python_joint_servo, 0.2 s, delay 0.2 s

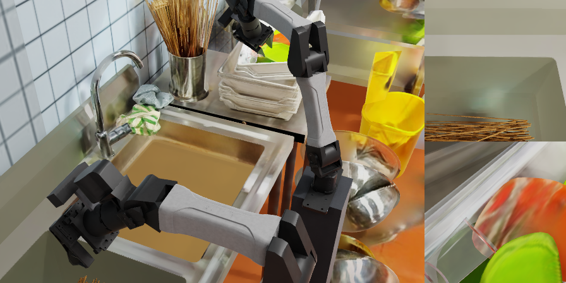R joints -33 114 119 -69 29 -21, 302 -619 484, 5 -62 -79, -35 -75 56, 34. L joints 1 71 73 -41 0 0, 338 311 497, 76 1 -65, 2 -100 0, 72. Camera -166 816 1287, 33 -71 -62, -91 -42 0
right.servo_j([-0.581, 1.994, 2.076, -1.198, 0.508, -0.361])
right.gripper.move(0.034)
left.servo_j([0.019, 1.247, 1.266, -0.721, 0.004, -0.002])
left.gripper.move(0.072)

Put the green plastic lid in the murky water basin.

right.servo_j([-0.622, 1.975, 1.940, -1.037, 0.466, -0.414])
left.gripper.move(0.073)
